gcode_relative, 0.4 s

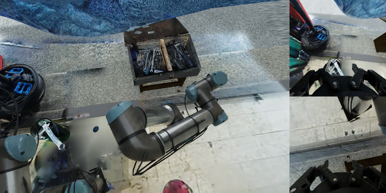R 193 -544 149, 23 -8 -97, 50 86 5, 87. L 396 352 414, 36 -9 -93, -24 -97 0, 88. Camera -24 -44 1083, 34 -18 -92, -47 -88 0

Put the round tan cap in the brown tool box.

T1 G91 G1 X10.4 Y19.5 Z-21.9 A-1.6 B-0.9 C4.1 S87.1
T2 G91 G1 X0.0 Y0.0 Z0.0 A0.0 B0.0 C0.0 S87.3
